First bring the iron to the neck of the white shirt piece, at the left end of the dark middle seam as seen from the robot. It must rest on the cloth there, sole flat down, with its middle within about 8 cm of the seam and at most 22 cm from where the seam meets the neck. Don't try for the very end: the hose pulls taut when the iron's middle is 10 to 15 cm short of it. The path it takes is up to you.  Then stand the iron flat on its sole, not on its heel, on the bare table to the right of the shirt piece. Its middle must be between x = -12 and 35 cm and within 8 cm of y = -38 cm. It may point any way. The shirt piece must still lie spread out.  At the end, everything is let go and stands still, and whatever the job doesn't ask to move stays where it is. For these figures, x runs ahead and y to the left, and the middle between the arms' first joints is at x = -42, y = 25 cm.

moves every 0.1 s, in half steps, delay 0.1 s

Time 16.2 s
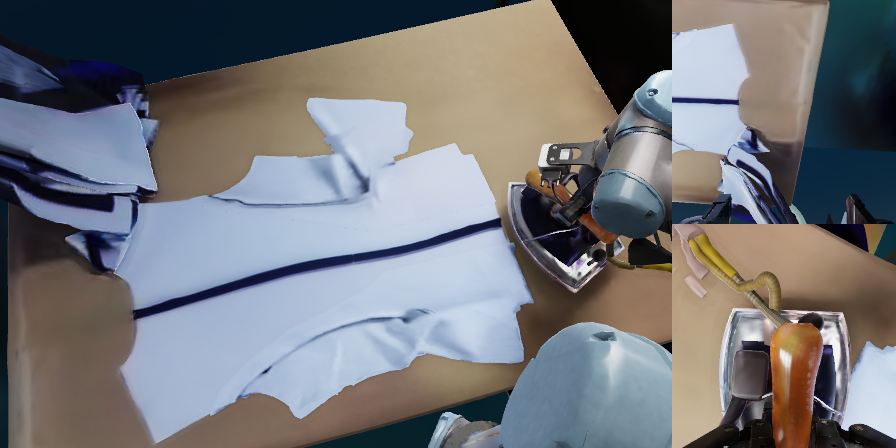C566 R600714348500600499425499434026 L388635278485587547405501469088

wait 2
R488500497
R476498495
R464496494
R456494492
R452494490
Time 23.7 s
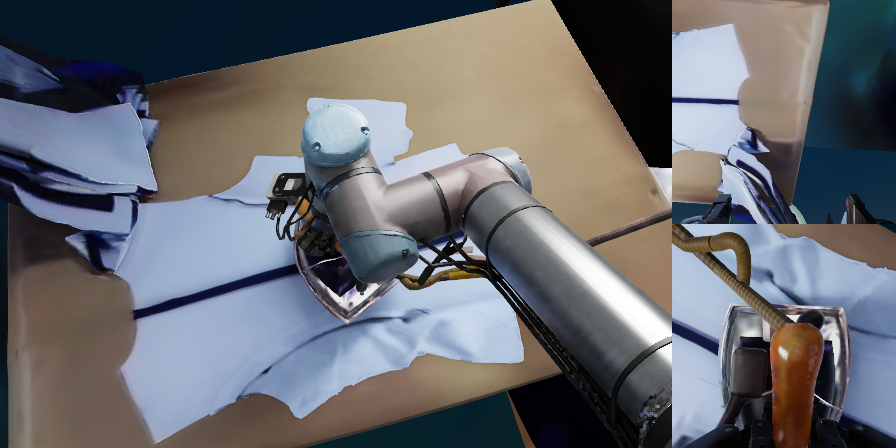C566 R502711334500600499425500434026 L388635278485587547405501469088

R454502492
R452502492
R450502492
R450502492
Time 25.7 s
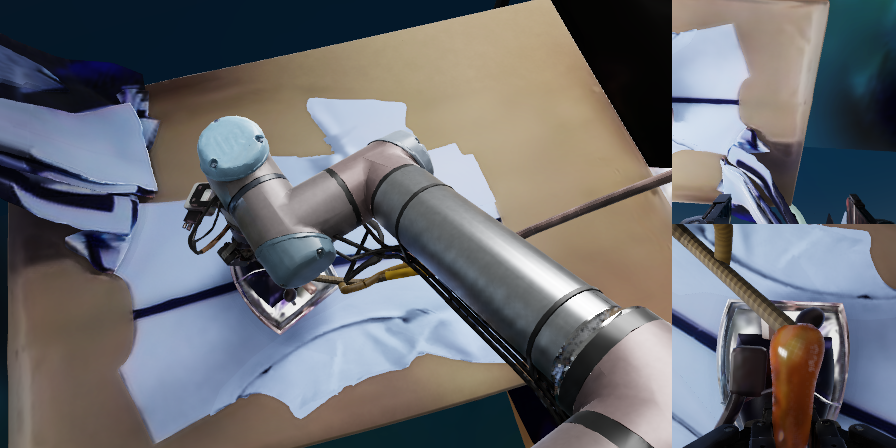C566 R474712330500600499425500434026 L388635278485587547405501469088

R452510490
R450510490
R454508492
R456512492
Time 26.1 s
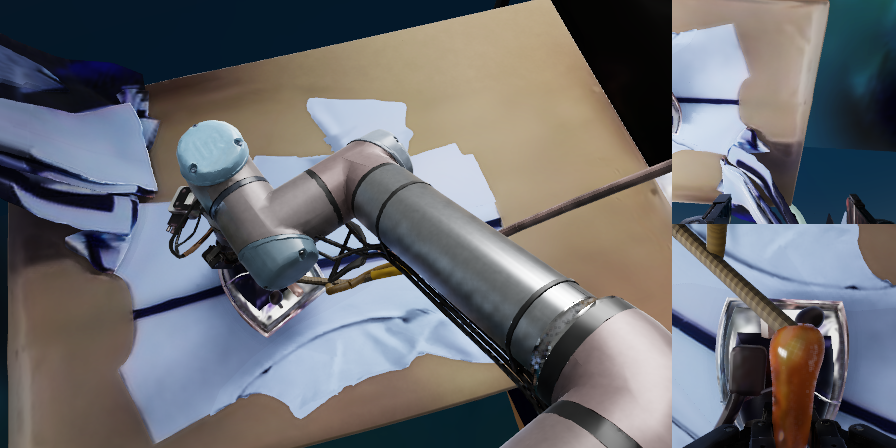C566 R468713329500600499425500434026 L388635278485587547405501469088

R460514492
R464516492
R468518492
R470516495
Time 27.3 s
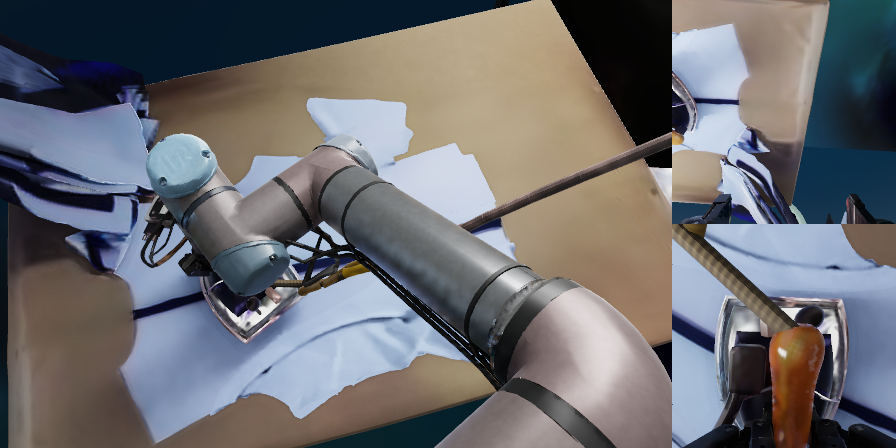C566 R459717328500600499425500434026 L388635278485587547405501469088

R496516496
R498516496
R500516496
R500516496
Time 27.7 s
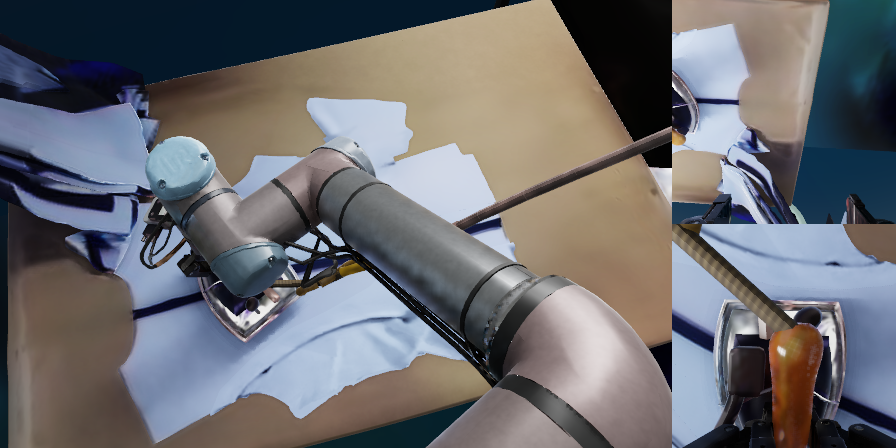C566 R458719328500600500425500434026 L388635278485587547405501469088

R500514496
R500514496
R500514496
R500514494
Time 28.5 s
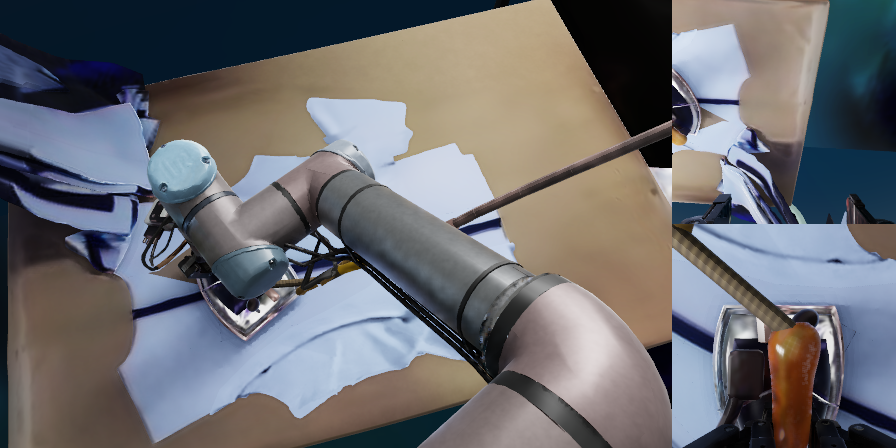C566 R458720329500600500425500434026 L388635278485587547405501469088

R502516494
R502516494
R502514494
R502512494
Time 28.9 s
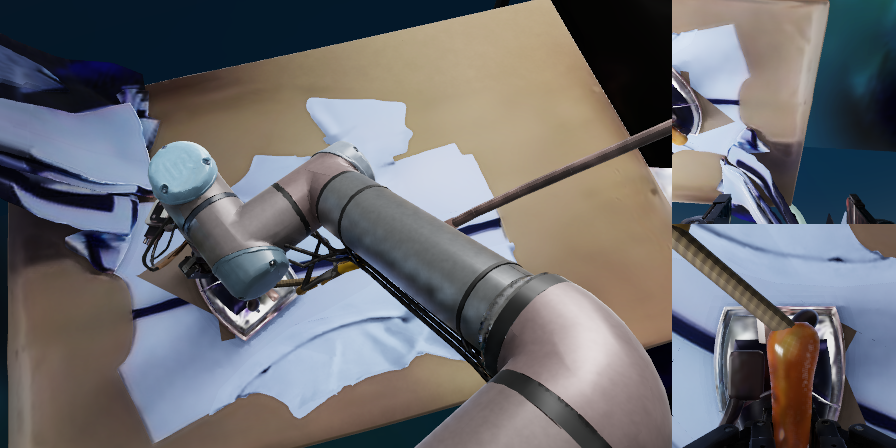C566 R458721329500600500425500434026 L388635278485587547405501469088

R502512492
R502512492
R502512492
R502512492
R502510492
R502510492
R502510492
R502510492
R502510492
R502510492
R502512492
R502514492
R502514492
R502514492
R502514492
R502514492
R502514492
R502512492
R502512492
R502512492
R502512492
R502512492
R502512492
R502512492
R502512492
R502500492
R502488492
R502476492
R508466494
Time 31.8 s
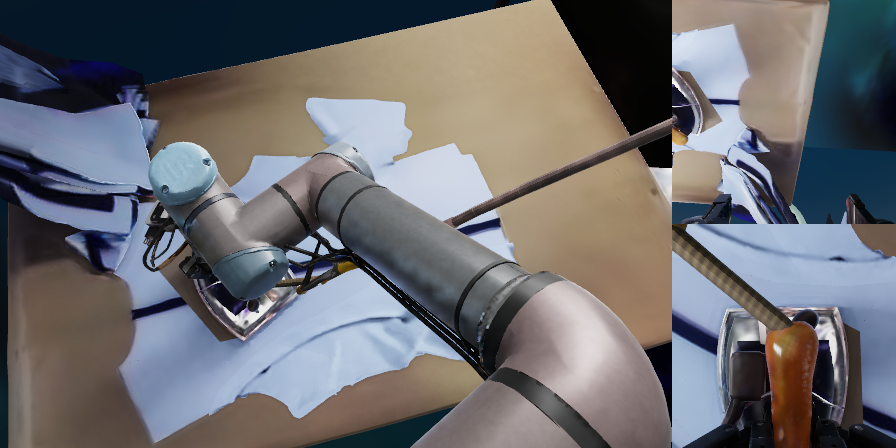C566 R458722329500600500425500434026 L388635278485587547405501469088

R512456497
R512454501
R524462505
R532472508
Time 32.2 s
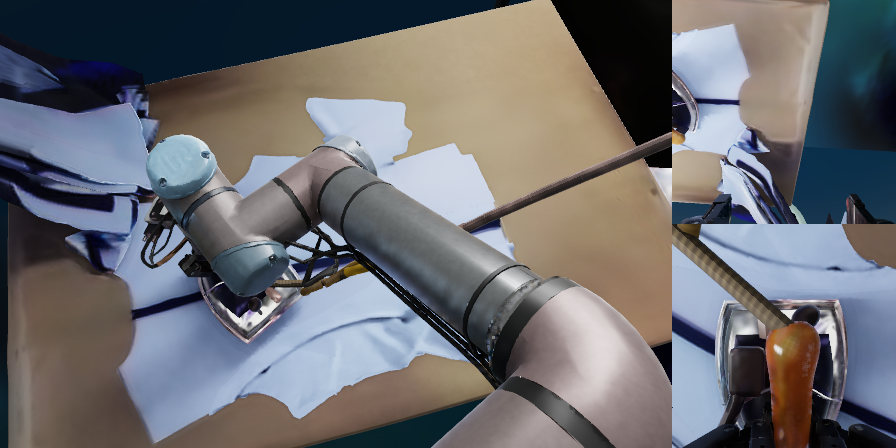C566 R459717328500600499425500434026 L388635278485587547405501469088

R538478510
R544484510
R546488510
R548488510
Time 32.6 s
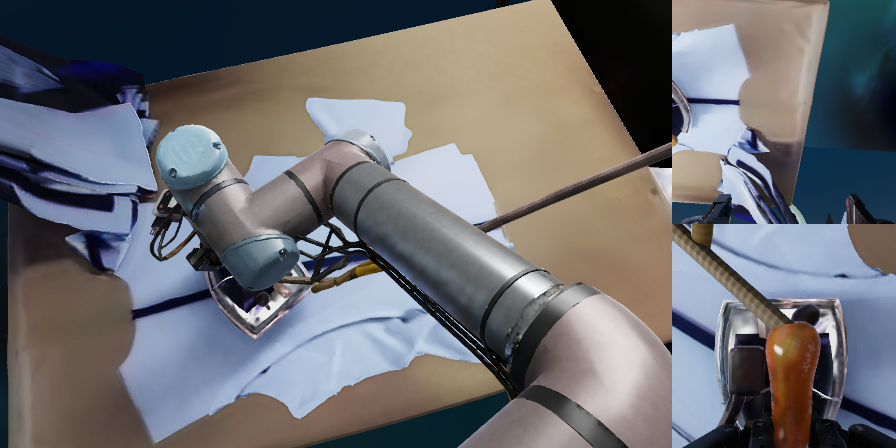C566 R462715329500600499425500434026 L388635278485587547405501469088

R549488512
R549488512
R540492508
R540494508
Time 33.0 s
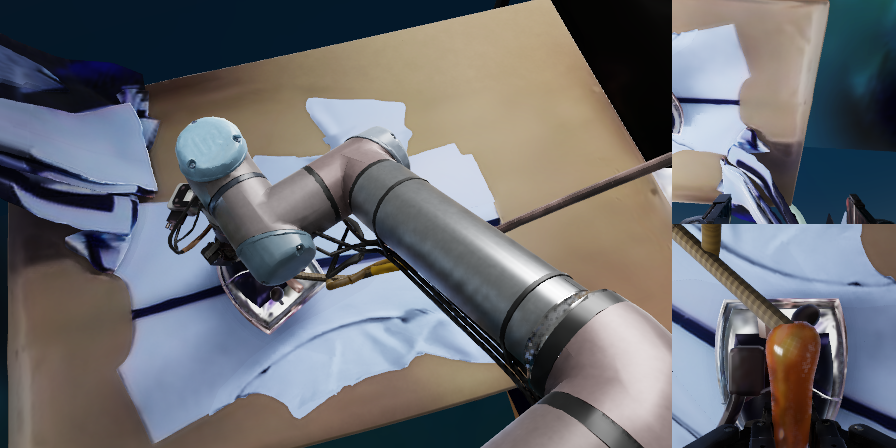C566 R469713331500600499425500434026 L388635278485587547405501469088

R540496508
R544496510
R546496510
R547496512
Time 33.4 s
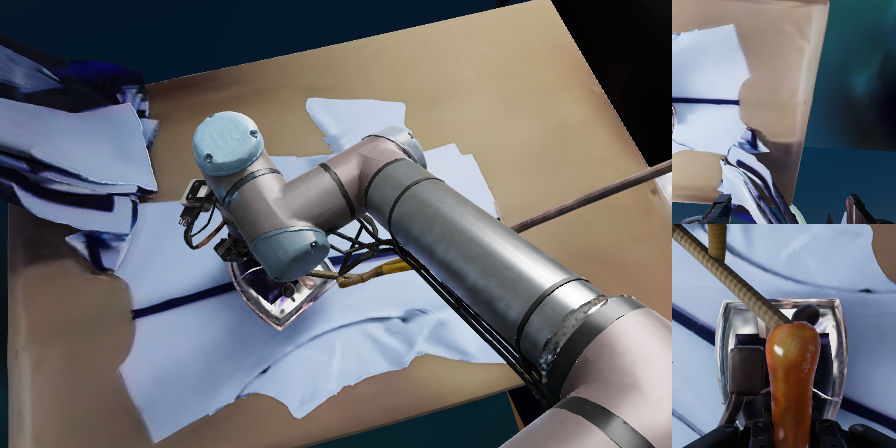C566 R473712332500600499425500434026 L388635278485587547405501469088

R547496512
R549496512
R549496512
R549496512
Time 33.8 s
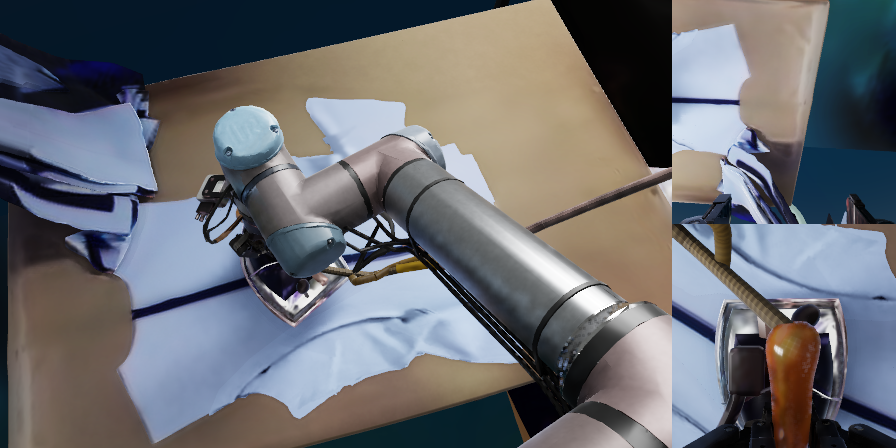C566 R479712334500600499425500434026 L388635278485587547405501469088

R549498512
R549498512
R549498512
R549498512
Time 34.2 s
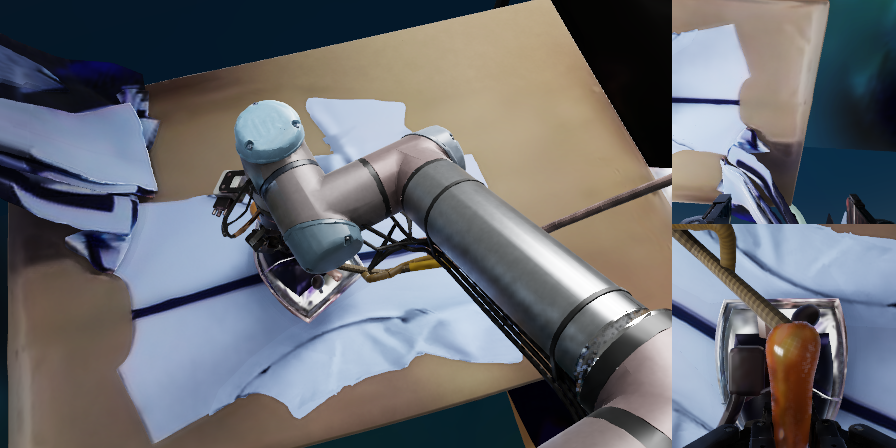C566 R485712336500600499425499434026 L388635278485587547405501469088

R549500512
R550500510
R548500510
R548500510
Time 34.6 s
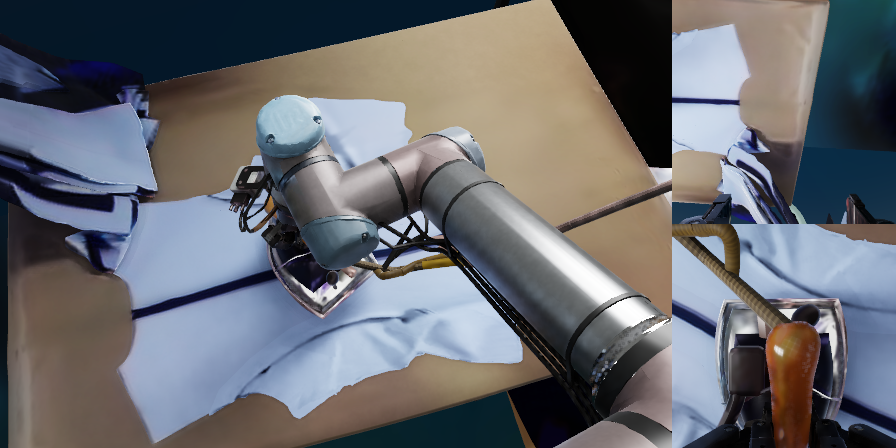C566 R490712337500600499425499434026 L388635278485587547405501469088

R547500512
R549500512
R549500512
R549500512
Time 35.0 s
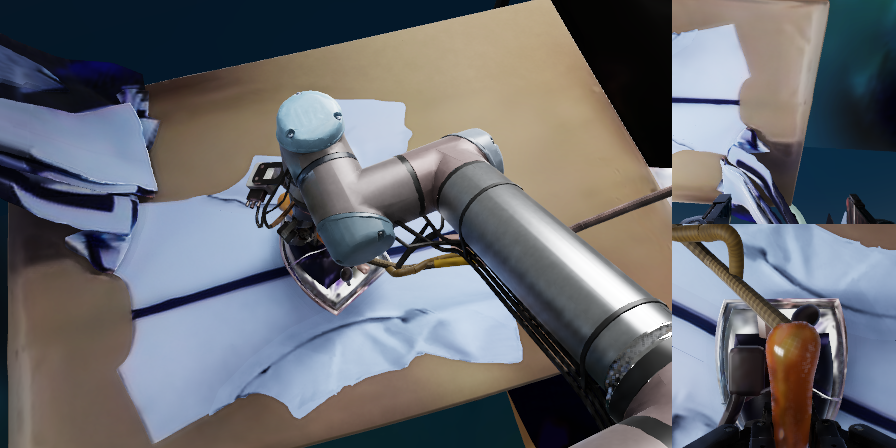C566 R495712339500600499425499434026 L388635278485587547405501469088

R549498512
R549498512
R547498512
R547500512
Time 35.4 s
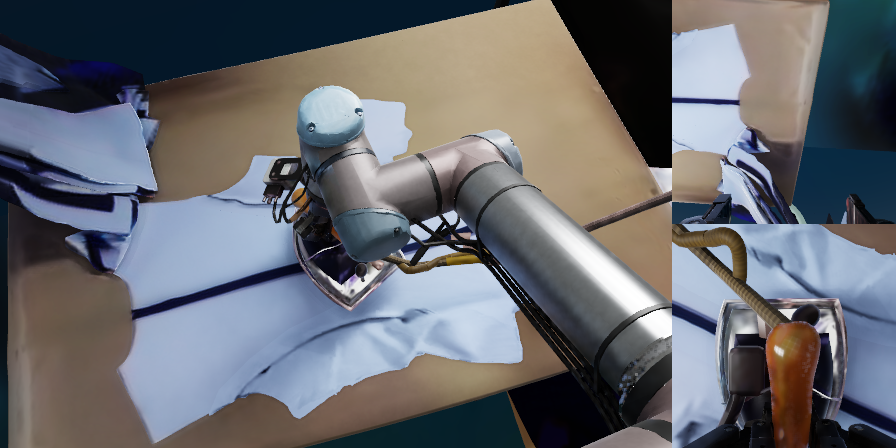C566 R502712341500600499425499434026 L388635278485587547405501469088

R548500510
R550500510
R550500510
R549500512
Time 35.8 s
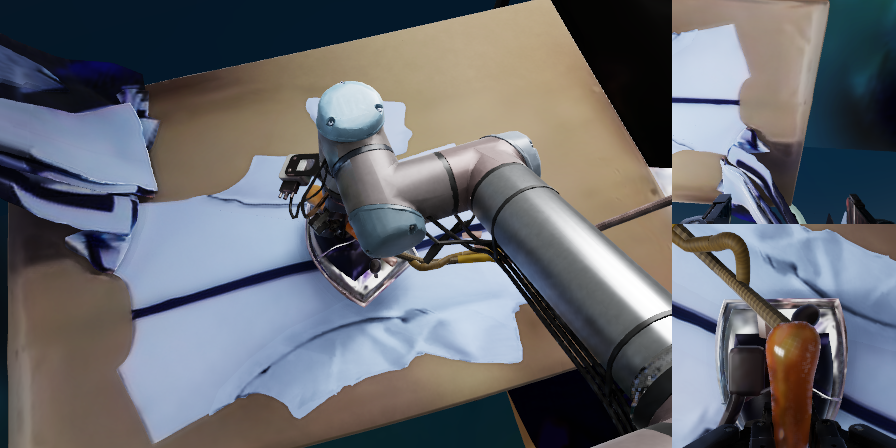C566 R507712342500600499425499434026 L388635278485587547405501469088

R549500512
R549500512
R549500512
R549500512
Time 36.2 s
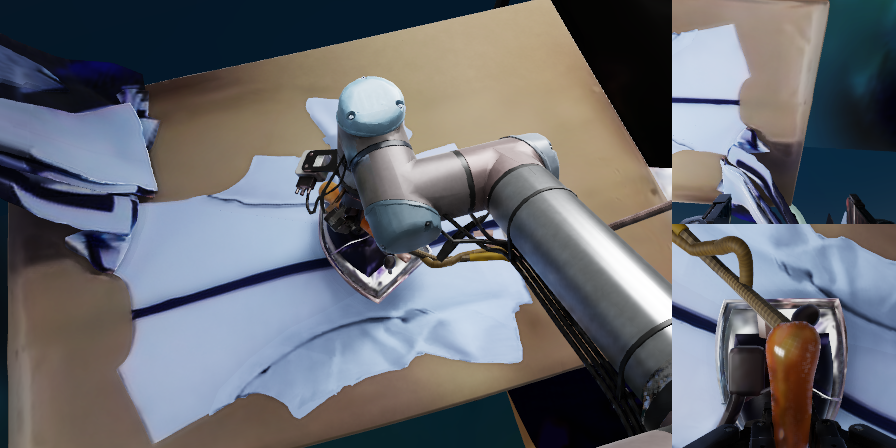C566 R512712344500600499425499434026 L388635278485587547405501469088

R549500512
R548500510
R548500510
R548500510
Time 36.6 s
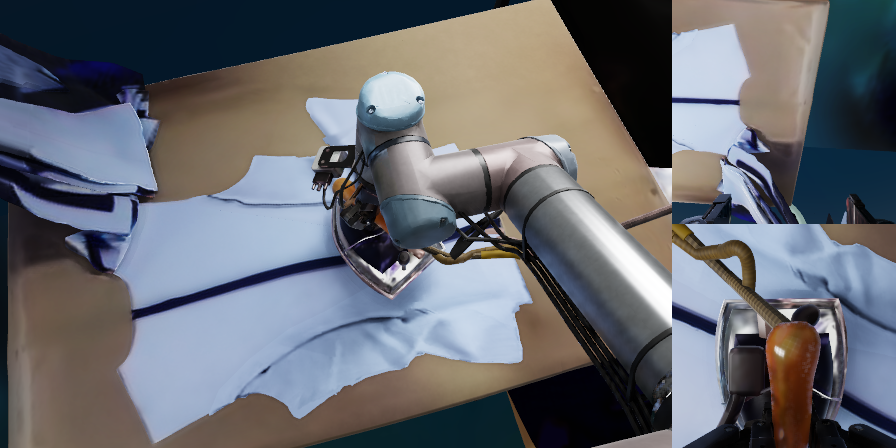C566 R519712346500600499425499434026 L388635278485587547405501469088

R549500512
R549500512
R549500512
R547500512
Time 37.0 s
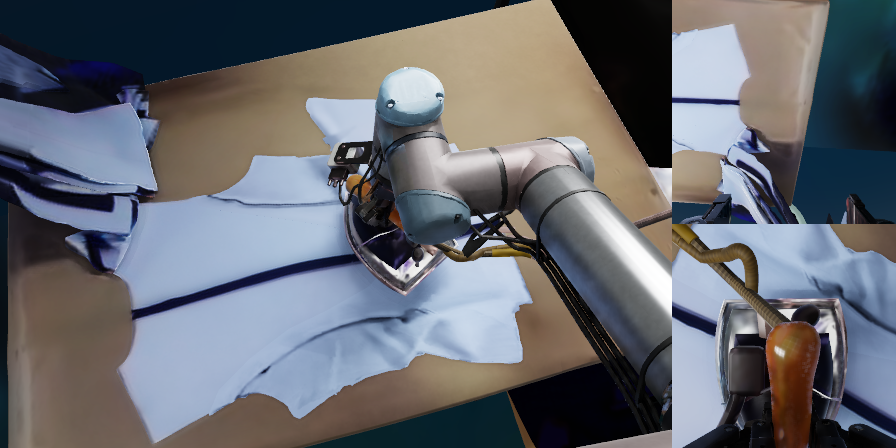C566 R524712347500600499425499434026 L388635278485587547405501469088

R548500510
R548500510
R550500510
R549500512
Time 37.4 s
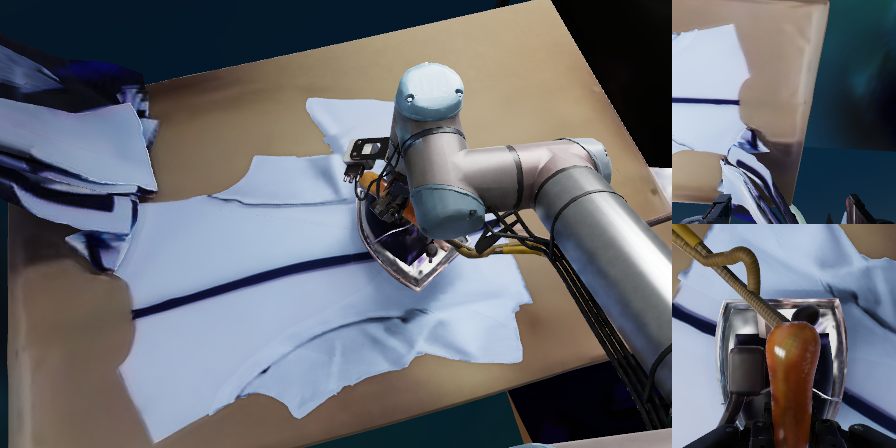C566 R529712349500600499425499434026 L388635278485587547405501469088

R549500512
R549500512
R548500510
R548500510
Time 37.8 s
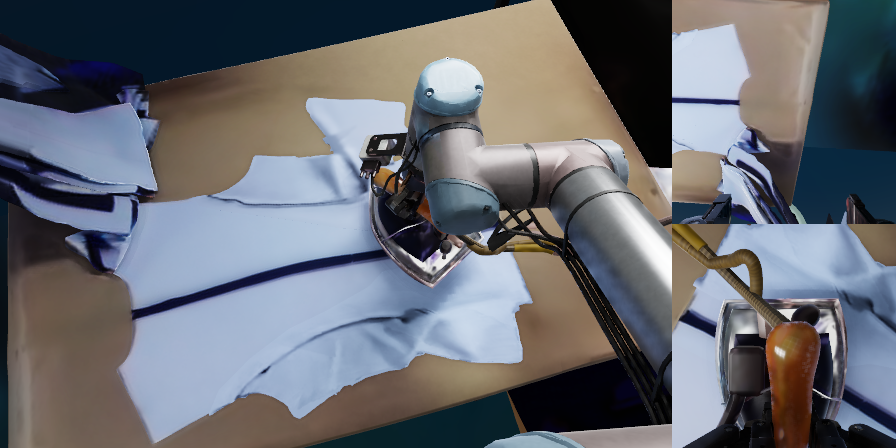C566 R536712350500600499425499434026 L388635278485587547405501469088

R548500510
R549500512
R549500512
R549500512
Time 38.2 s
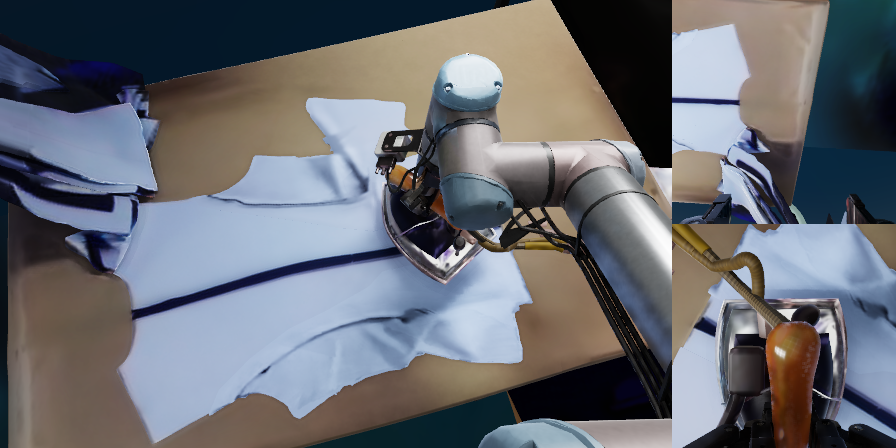C566 R542712352500600499425499434026 L388635278485587547405501469088

R549500512
R549500512
R547500512
R547500512
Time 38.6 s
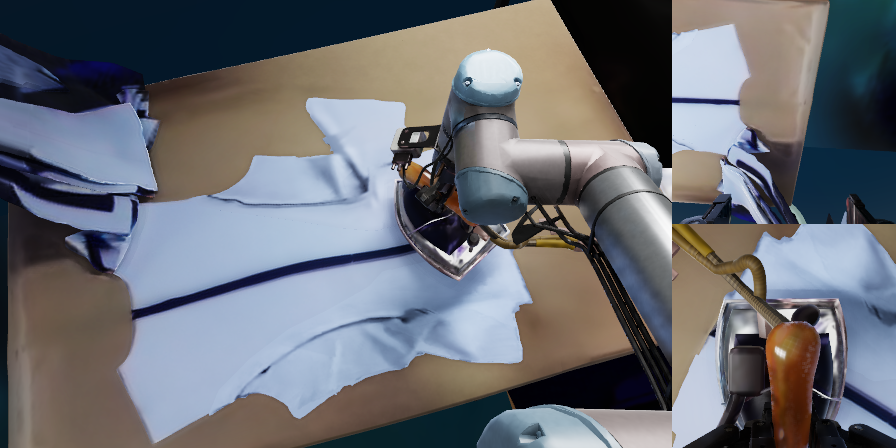C566 R547712354500600499425499434026 L388635278485587547405501469088

R547500512
R549500512
R549500512
R549500512
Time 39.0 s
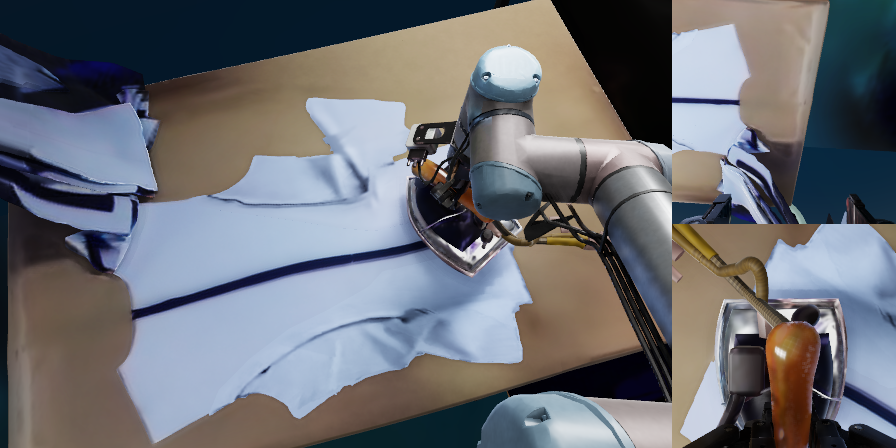C566 R552712355500600499425499434026 L388635278485587547405501469088

R549500512
R549502512
R547502512
R547502512
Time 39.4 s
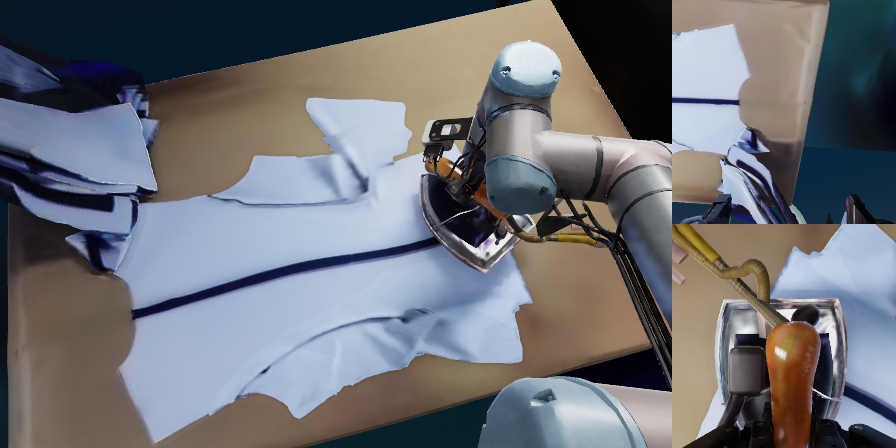C566 R559712357500600499425500434026 L388635278485587547405501469088

R547502512
R547502514
R549502512
R549500512
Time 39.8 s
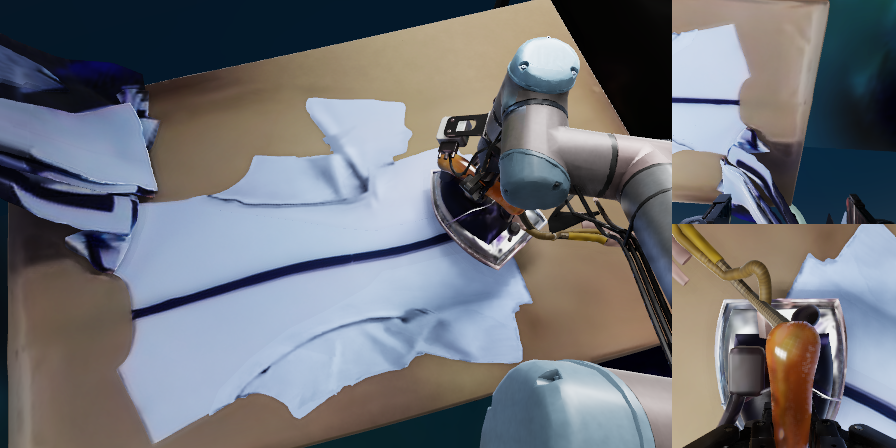C566 R564712358500600499425500434026 L388635278485587547405501469088

R549500512
R549500512
R547502512
R547502512
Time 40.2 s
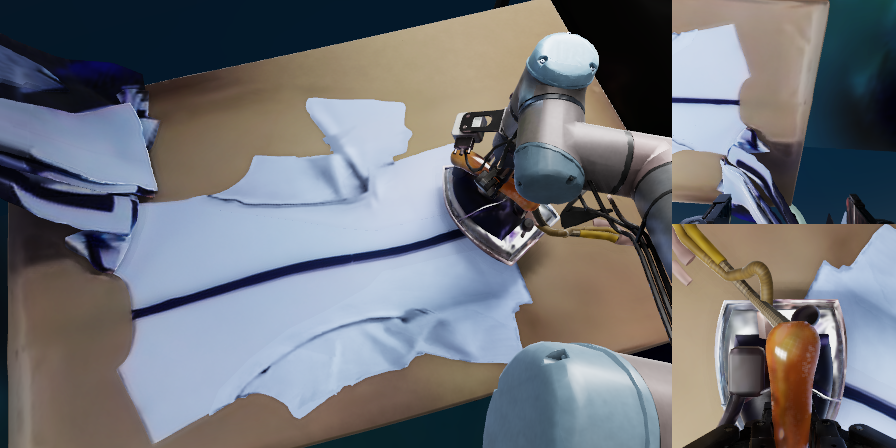C566 R570712360500600499425500434026 L388635278485587547405501469088

R547502512
R549502512
R549502512
R549502512
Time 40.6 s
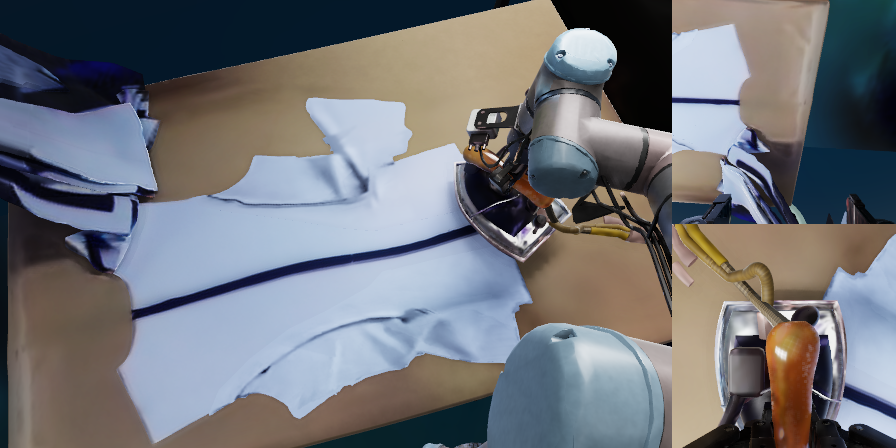C566 R576712362500600499425500434026 L388635278485587547405501469088

R549502512
R549502512
R547500512
R547500512
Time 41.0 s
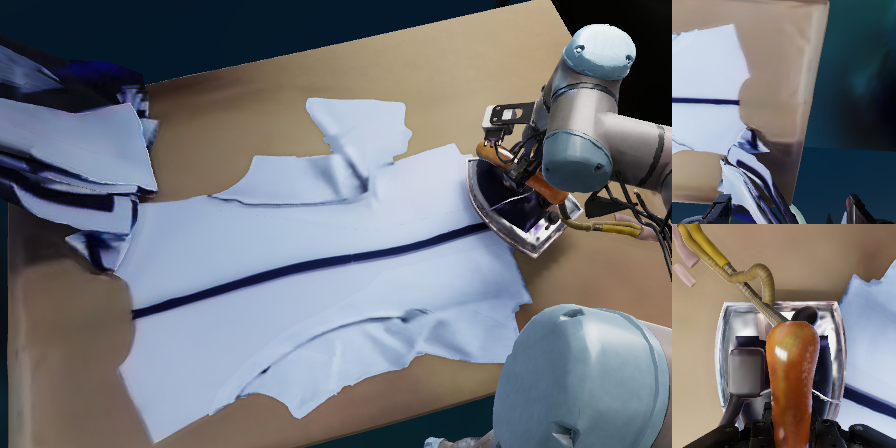C566 R581712363500600499425500434026 L388635278485587547405501469088

R547500512
R548502510
R550502510
R550502510
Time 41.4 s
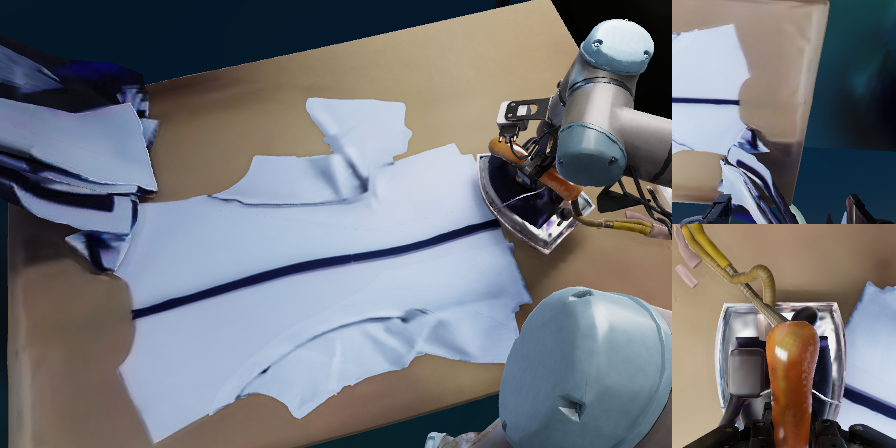C566 R587712365500600499425500434026 L388635278485587547405501469088

R549502512
R549502512
R547502512
R547502512
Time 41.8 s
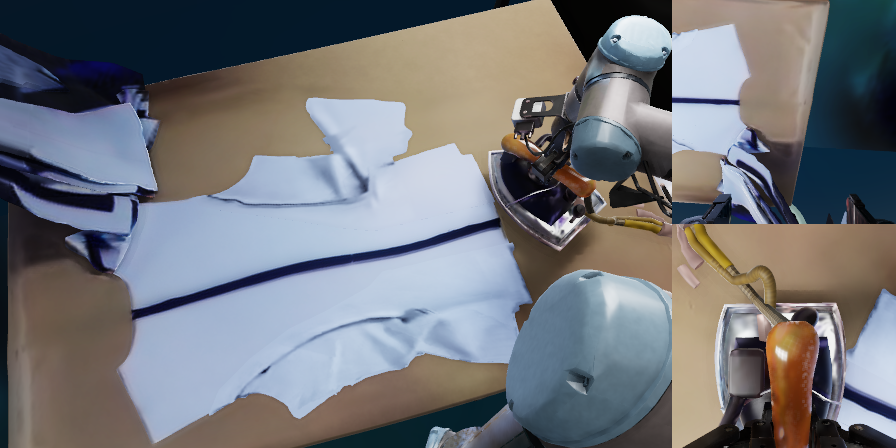C566 R593712367500600499425500434026 L388635278485587547405501469088

R547504512
R547506512
R547508512
R547508512
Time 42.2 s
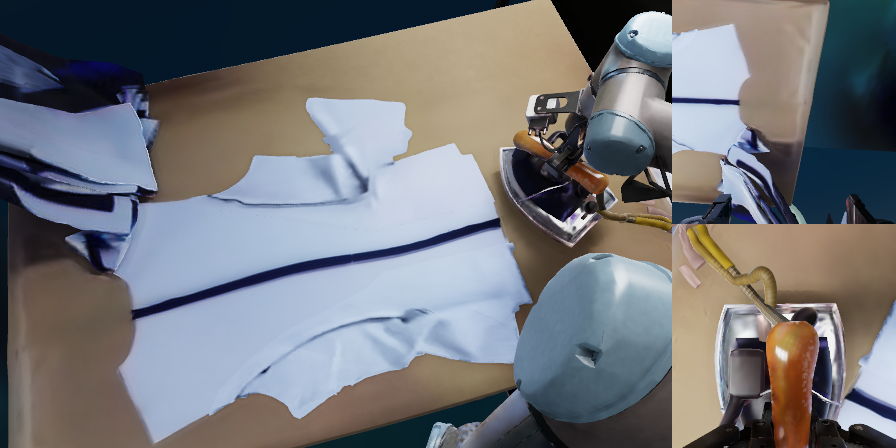C566 R599712368500600499425500434026 L388635278485587547405501469088

R547508512
R547508512
R547508512
R538506510
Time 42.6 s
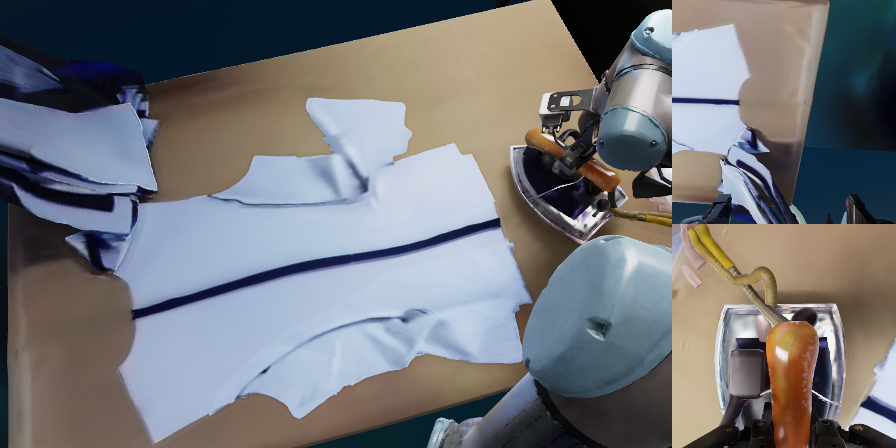C566 R604713370500600499425499434026 L388635278485587547405501469088

R536510508
R532512508
R530514507
R528516507
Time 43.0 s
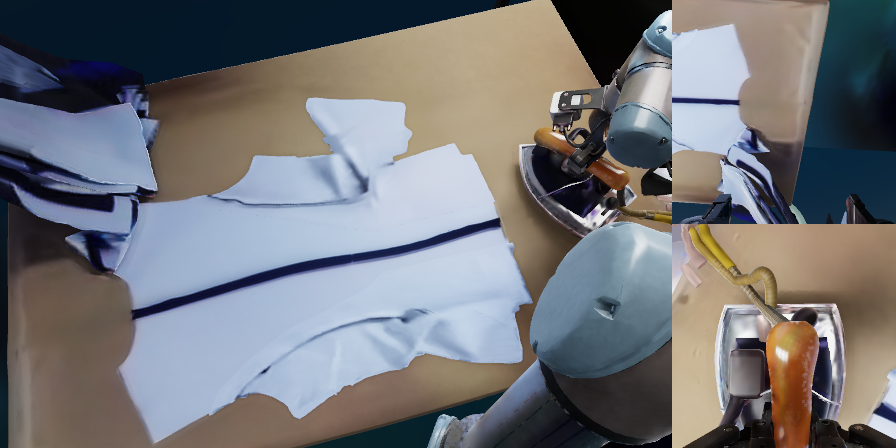C566 R609714371500600499425499434026 L388635278485587547405501469088

R526514505
R524514505
R518510503
R514512503
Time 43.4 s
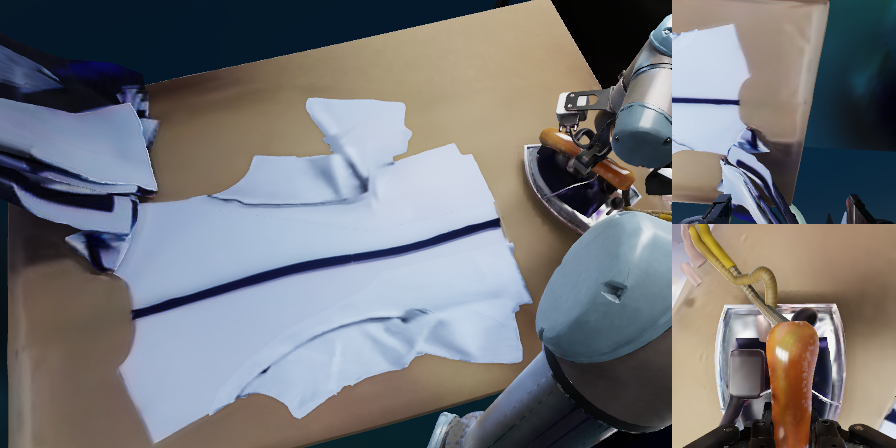C566 R611716372500600499425499434026 L388635278485587547405501469088

R512514503
R510516502
R508516502
R508516500
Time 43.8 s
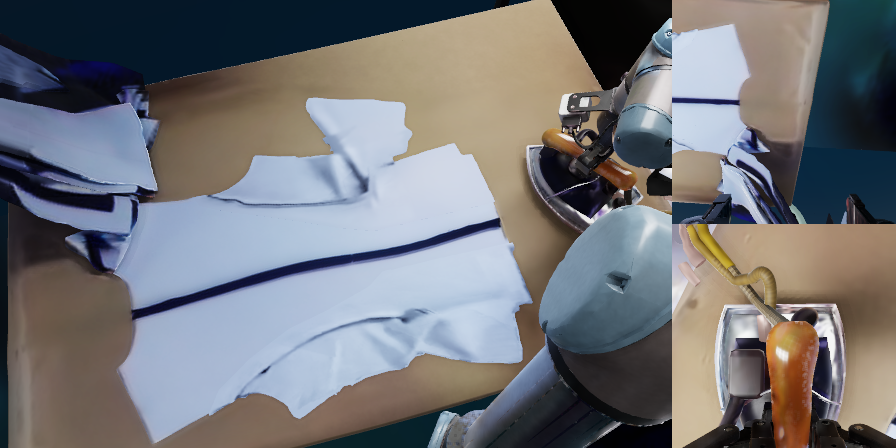C566 R613717372500600499425499434026 L388635278485587547405501469088

R506514500
R504514498
R504514498
R504512498
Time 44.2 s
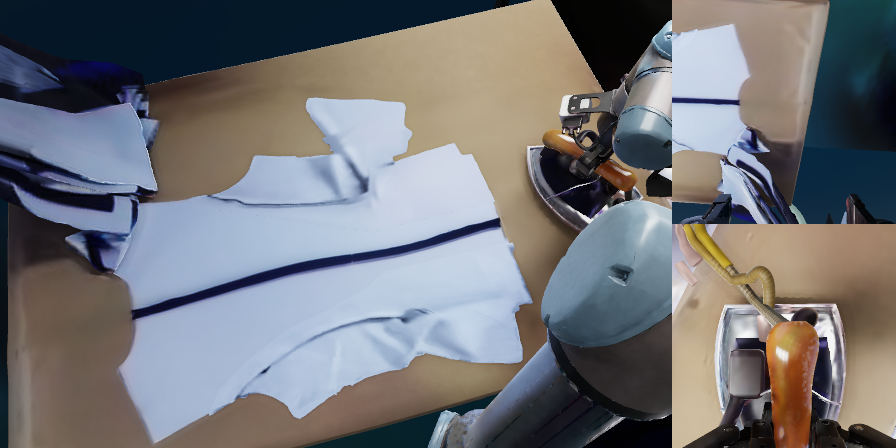C566 R614719373500600499425500434026 L388635278485587547405501469088

R502510498
R502510498
R500510498
R500510498
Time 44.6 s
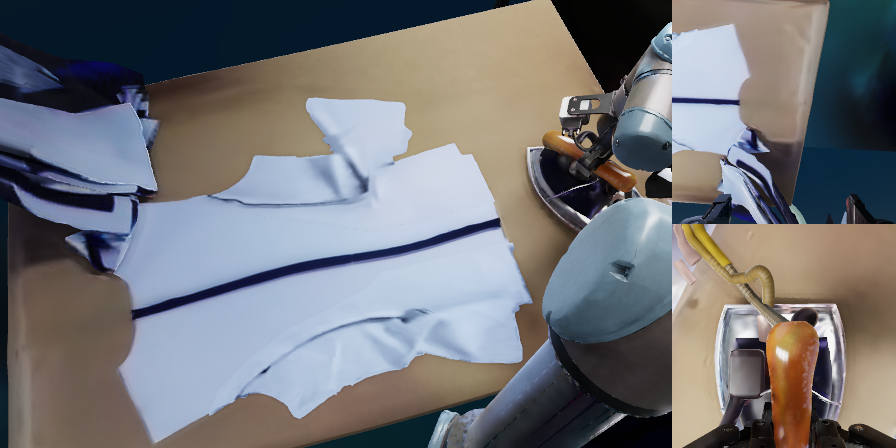C566 R614720373500600499425500434026 L388635278485587547405501469088

R500510498
R500510498
R500510498
R500510498
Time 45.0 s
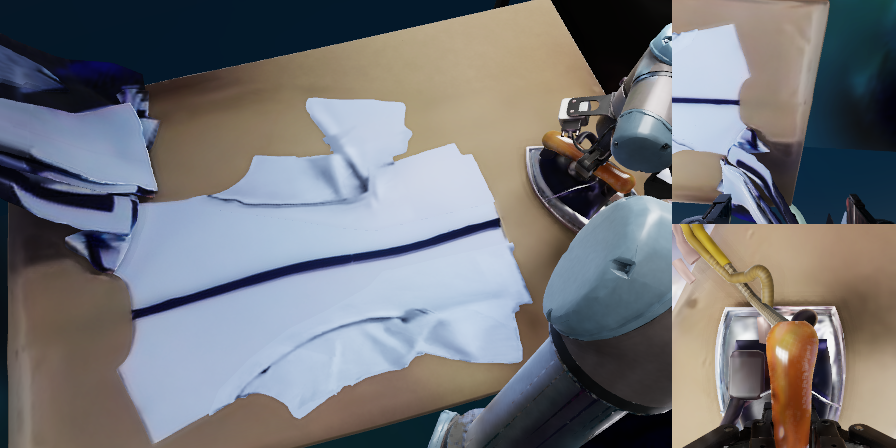C566 R614721373500600499425500434026 L388635278485587547405501469088

R498512496
R498512496
R496512496
R496510496
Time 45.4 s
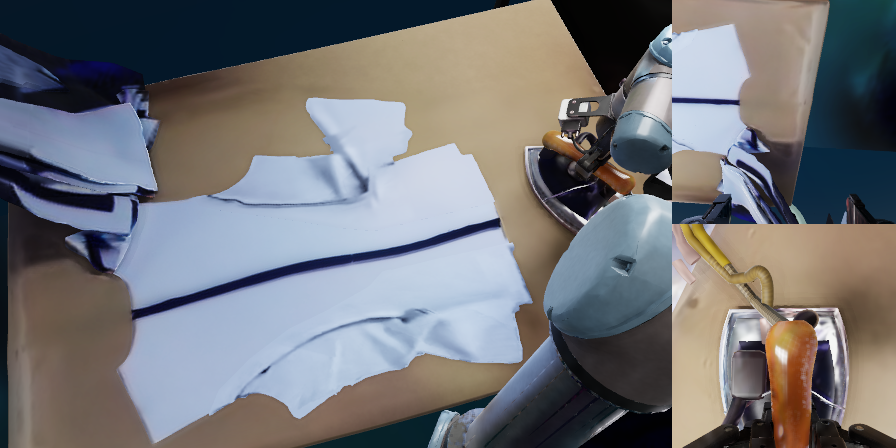C566 R615721373501600500425500434026 L388635278485587547405501469088

R496508496
R496508494
R496508494
R496508494
R496508494
R496508494
R496508494
R496508494
R496508494
R496508494
R496508494
R496508494498500502533
